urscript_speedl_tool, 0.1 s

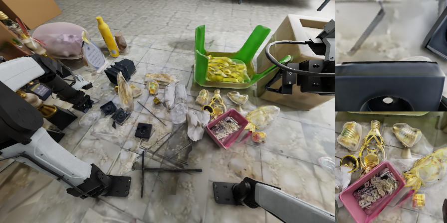R 331 236 211, 2 87 49, 100 1 -6, 98. L -453 463 318, -3 100 5, 94 5 -34, 74. Camera 541, -2 87 50, 100 2 0

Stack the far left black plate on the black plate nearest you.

speedl(in_tool([0.000, 0.000, 0.000, 0.00, 0.00, 0.00]), a=5) # right
rq_move(0) # right
speedl(in_tool([-0.038, 0.146, -0.009, -0.04, -0.02, -0.08]), a=5) # left
rq_move(77) # left
